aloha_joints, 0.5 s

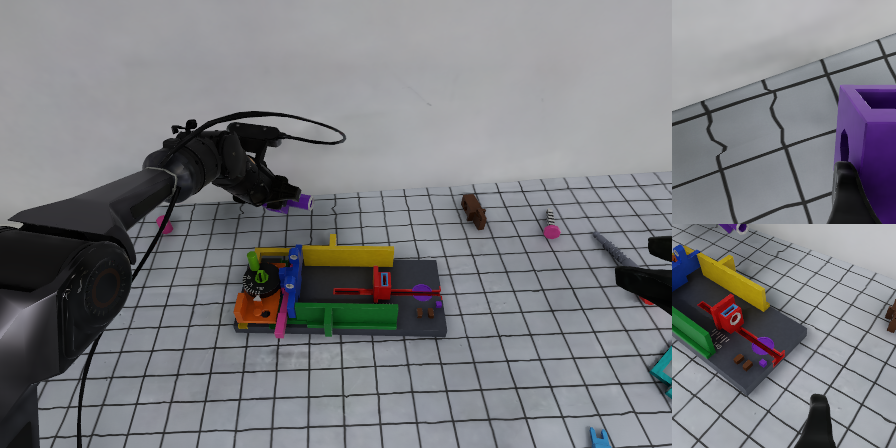R joints -31 62 -37 67 63 -99, 283 -266 236, 69 51 -51, 58 -81 -1, 56. L joints -10 127 -103 -6 34 10, 558 164 89, 53 -17 -83, -31 -95 0, 36. Camera 24 39 577, 69 2 -72, -1 -100 -4
[-0.182, 2.221, -1.790, -0.111, 0.600, 0.167, 0.36, -0.546, 1.089, -0.651, 1.169, 1.093, -1.734, 0.56]

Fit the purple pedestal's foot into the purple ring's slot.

[-0.265, 2.096, -1.799, -0.032, 0.774, 0.118, 0.00, -0.546, 1.075, -0.652, 1.168, 1.094, -1.734, 0.57]
